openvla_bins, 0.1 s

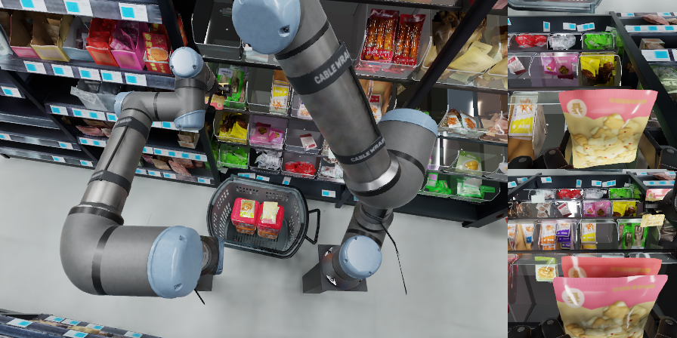R 31 -361 646, 10 -6 99, -99 -14 9, 73. L -135 -262 983, 10 -2 100, -99 -14 9, 72. Camera 1775, -1 -47 -88

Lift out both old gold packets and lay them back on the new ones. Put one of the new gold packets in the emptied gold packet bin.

128 128 128 128 128 128 209 127 113 118 130 128 128 207
